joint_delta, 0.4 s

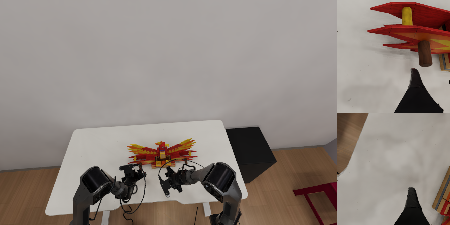R joints 45 105 -35 -41 1 -32, 225 -76 104, 26 26 -93, 84 41 35, 48. L joints -46 119 -28 -37 -45 -18, 299 118 89, 69 -17 -70, 3 -96 26, 38. Camera -61 -56 1073, 63 -4 -77, -8 -100 -1

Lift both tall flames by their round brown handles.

R489510522517465551501 L507530477510482499499
